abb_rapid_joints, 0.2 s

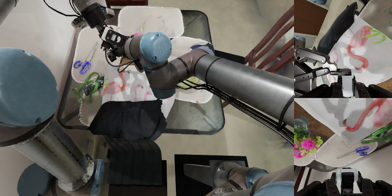R joints 121 -75 109 -172 -79 -8, 504 148 266, 55 54 -64, -71 71 0, 44. L joints -86 -112 -76 -119 63 59, 502 148 260, -50 -50 -71, 51 50 -70, 20. Camera 74 5 760, 39 1 -92, 3 -100 0
T_ROB_R: MoveAbsJ [121.4,-75.3,108.6,-172.1,-79.5,-8.4], vmax, fine, tool0;
T_ROB_R: g_MoveTo 43.8;
T_ROB_L: MoveAbsJ [-86.1,-112.0,-75.8,-118.9,63.0,59.0], vmax, fine, tool0;
T_ROB_L: g_MoveTo 20.1;

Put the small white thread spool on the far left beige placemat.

T_ROB_R: g_MoveTo 3.6;
T_ROB_L: MoveAbsJ [-86.3,-112.1,-75.8,-119.3,62.9,58.8], vmax, fine, tool0;
T_ROB_L: g_MoveTo 0.0;
